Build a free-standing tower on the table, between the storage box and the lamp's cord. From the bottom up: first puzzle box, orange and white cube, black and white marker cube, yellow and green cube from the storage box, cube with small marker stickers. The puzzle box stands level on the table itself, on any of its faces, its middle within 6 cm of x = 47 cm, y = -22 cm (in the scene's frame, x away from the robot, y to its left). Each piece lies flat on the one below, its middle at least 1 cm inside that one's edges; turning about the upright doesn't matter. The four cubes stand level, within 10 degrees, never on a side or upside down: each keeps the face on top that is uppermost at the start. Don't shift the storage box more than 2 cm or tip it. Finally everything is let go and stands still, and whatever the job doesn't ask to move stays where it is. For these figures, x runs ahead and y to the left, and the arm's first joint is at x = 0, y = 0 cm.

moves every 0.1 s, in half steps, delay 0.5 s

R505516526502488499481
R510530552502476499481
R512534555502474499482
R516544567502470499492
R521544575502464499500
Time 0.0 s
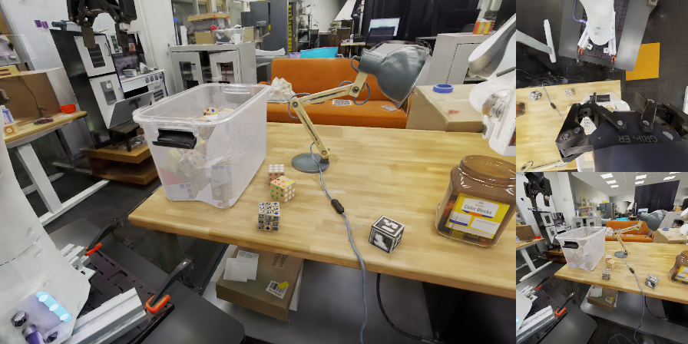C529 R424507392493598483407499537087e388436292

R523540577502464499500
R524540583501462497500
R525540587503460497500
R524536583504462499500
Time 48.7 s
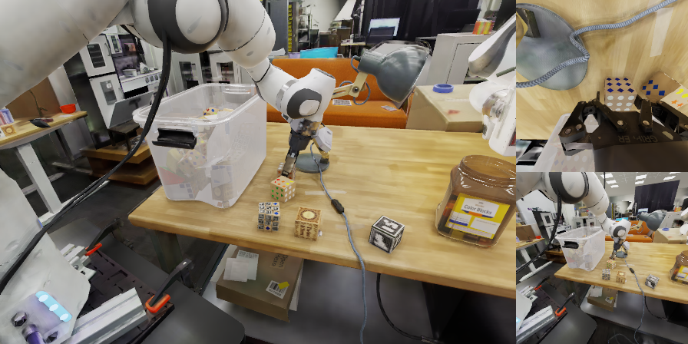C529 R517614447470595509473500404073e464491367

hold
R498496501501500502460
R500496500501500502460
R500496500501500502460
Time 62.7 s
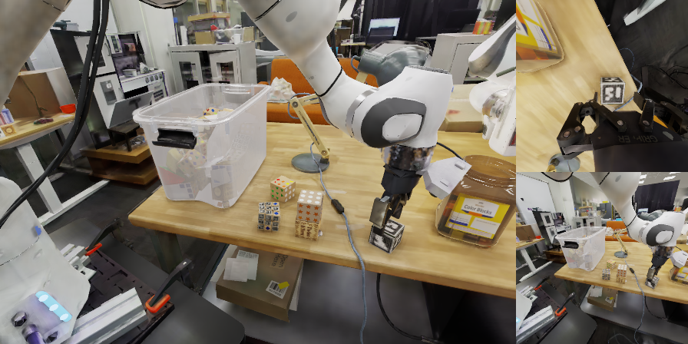C529 R570608367499600500425499433082e474478340

R515522507
R515516507
R515514507
R515512507
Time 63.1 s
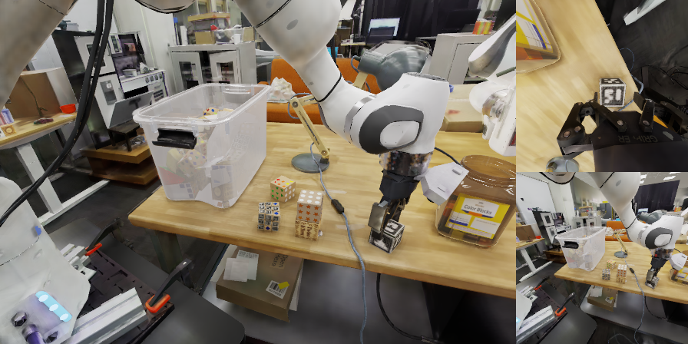C529 R569611366499600499425499433082e474479340

R515512507
R513512506
R508510505
R506506504
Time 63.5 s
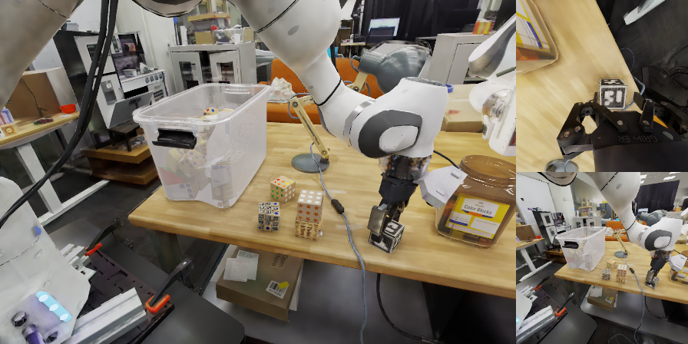C529 R569612366499600499425499433082e475481340

hold
hold
R496496501
R494496500
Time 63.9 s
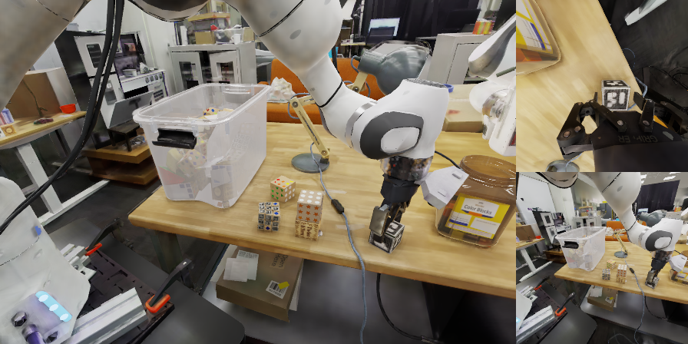C529 R571613367500600500425499433082e475482340

R493496498
R493498498
R493498498
R495496498
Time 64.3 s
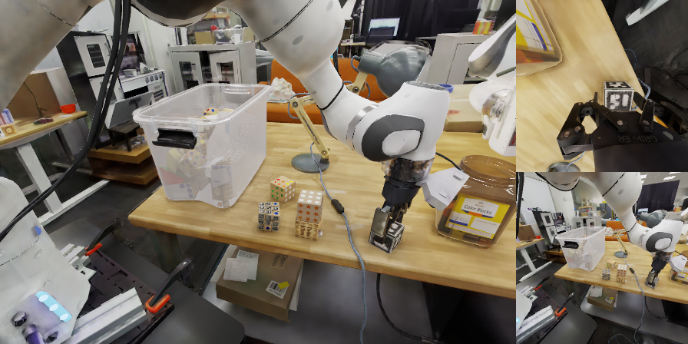C529 R572614367500600500425500433082e476483341

R496496499
R496496499
R496496501
R498496501
R498496501500498500460
R497496499500498500460
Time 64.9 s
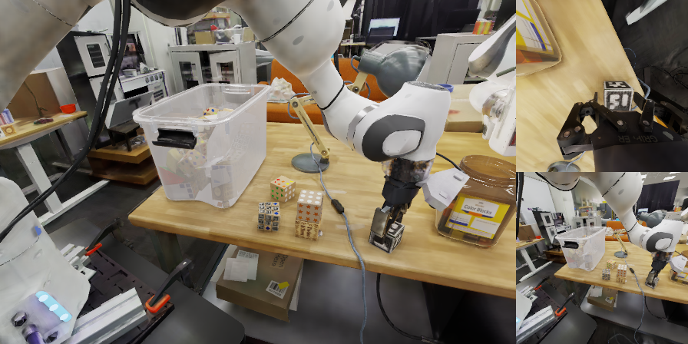C529 R572614367499600500425500434082e476483340

R497496499500498500460
R497496499500498500460
R497498499500498500460
R497500499500498500460
R497500499500500500460
R497500499500500500460
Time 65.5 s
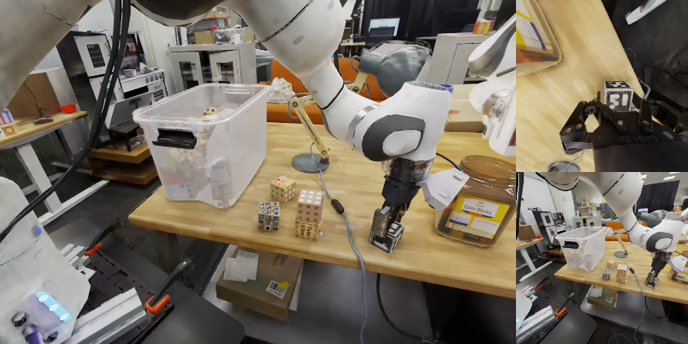C529 R572614367499600500425500434062e476483340

hold
hold
hold
hold
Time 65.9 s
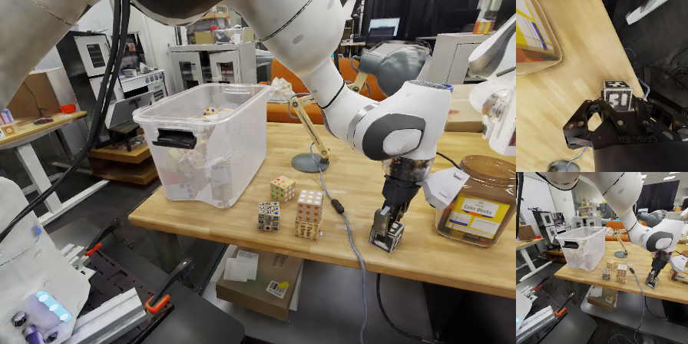C529 R572614367499600500426500433056e476483340

R498488501
R498476501
R498456501
R498440501
R476414504498494501490
R455392510498488501490
R423388517498476501490
R400390523498468501490
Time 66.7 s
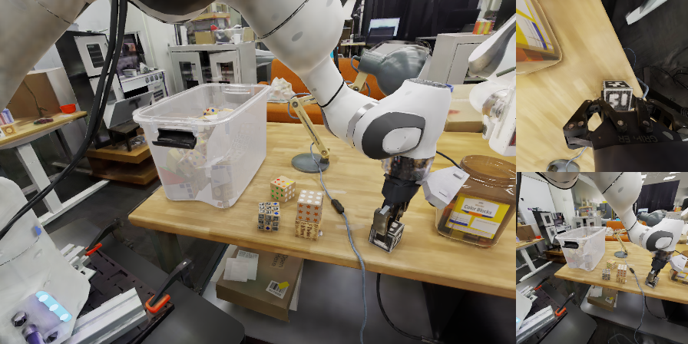C529 R572612367499600500426500433056e475481340

R381400524496464501490
R371412521496462499490
R378426514495464498490
R390438512494468496490
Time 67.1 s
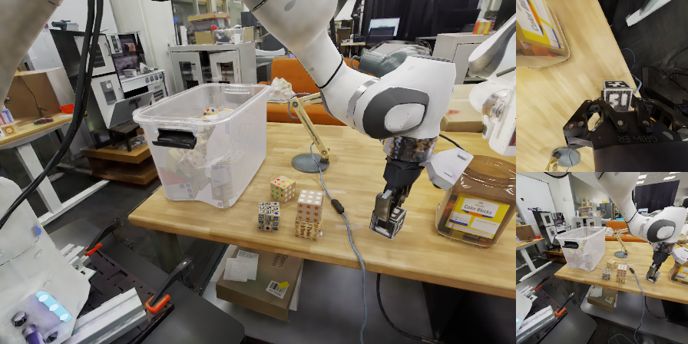C529 R567597370499600502430501428056e469470339

R407448508494470494490
R416458509495472493490
R422464513497472492490
R430468513497474492490
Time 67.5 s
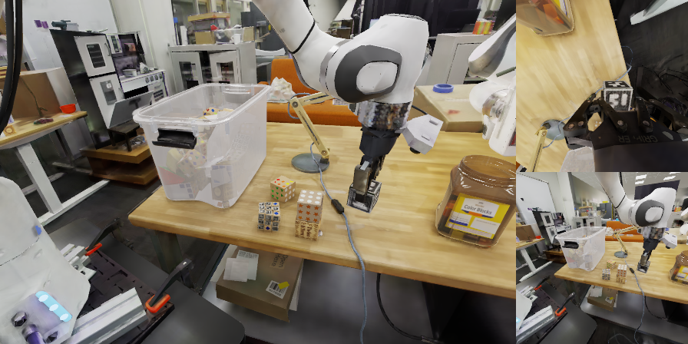C529 R552585375497600502443500418056e459457338

R454474508497480491490
R474496505498486490490
R491516503498488490490
R499530503498490490490
